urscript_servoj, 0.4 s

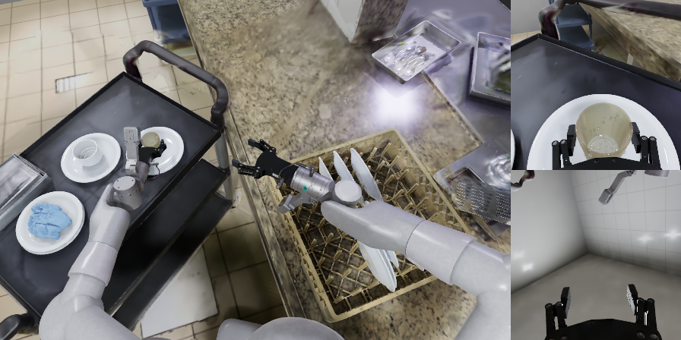R joints 117 19 -129 -90 -52 22 -20, 501 172 364, 30 95 -4, -94 31 15, 70. L joints -33 57 36 -66 -68 12 8, 629 542 107, 91 19 -38, 21 -98 1, 67. Camera 92 61 1041, 48 10 -87, 21 -98 0
servoj([2.0395, 0.3248, -2.2553, -1.5635, -0.9136, 0.3839, -0.3522]) # right
rq_move(1) # right
servoj([-0.5750, 0.9870, 0.6295, -1.1507, -1.1881, 0.2097, 0.1401]) # left
rq_move(14) # left

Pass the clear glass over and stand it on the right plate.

servoj([-0.5618, 0.9997, 0.6255, -1.1716, -1.2002, 0.2111, 0.1479]) # left
rq_move(0) # left
